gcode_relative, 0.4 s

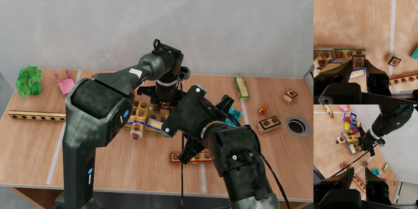R 200 -107 202, 62 14 -77, 69 -57 45, 27. L 341 -30 60, 0 0 -100, -14 -99 0, 31. Camera -112 -31 712, 58 3 -81, 6 -100 0

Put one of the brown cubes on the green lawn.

T1 G91 G1 X0.0 Y0.0 Z0.0 A0.0 B0.0 C0.0 S28.1
T2 G91 G1 X0.5 Y-0.3 Z-3.1 A-0.5 B-0.1 C0.1 S0.0
